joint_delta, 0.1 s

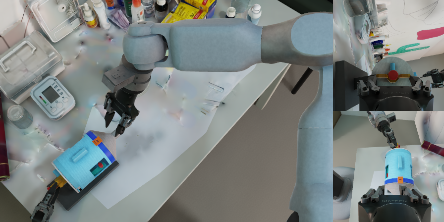R joints 40 53 -88 89 56 -22 -57, 477 -55 259, -9 49 -87, 99 13 -3, 34. L joints 53 -37 25 -70 -113 22 55, 478 153 121, 51 -86 6, -18 -4 98, 78. Camera 126 24 1280, 28 -21 -94, -59 -81 0

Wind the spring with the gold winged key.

R500500500500500500500501 L443449520615638452639495
